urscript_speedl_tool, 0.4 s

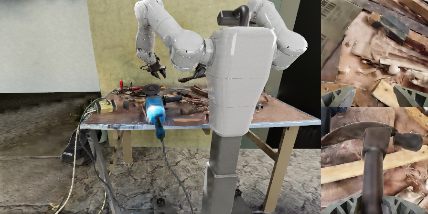R 240 200 1183, -60 79 -13, -20 1 98, 20. L 10 222 1269, 44 75 49, 86 -19 -48, 37. Camera 402, 0 33 94, 100 0 0

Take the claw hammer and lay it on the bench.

speedl(in_tool([0.000, 0.000, 0.000, 0.00, 0.00, 0.00]), a=5) # right
rq_move(255) # right
speedl(in_tool([0.048, 0.300, -0.028, -0.94, 0.12, 1.09]), a=5) # left
rq_move(132) # left
